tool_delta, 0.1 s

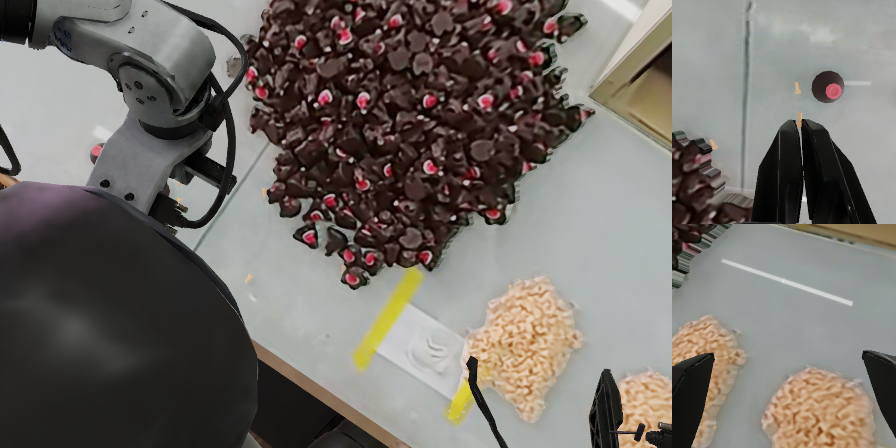R 246 607 -33, 15 59 79, 97 5 -23, 82. L -131 656 150, -12 97 -22, -87 0 49, 3. Camera 693, 0 99 16, 100 0 0

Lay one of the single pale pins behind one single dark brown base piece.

R500500500 L498507506499501499497
